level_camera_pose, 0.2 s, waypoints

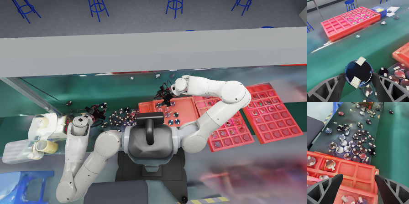R 26 978 511, -66 74 -9, -34 -19 92, 52. L -357 999 479, 27 58 77, 89 16 -43, 38. Camera 1253, 0 89 46, 100 0 0
R506744378434574491466481592052 L411750370527558577589516457038

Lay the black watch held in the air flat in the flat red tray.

R496738382434575494465477591052 L420742374537557574580520444000
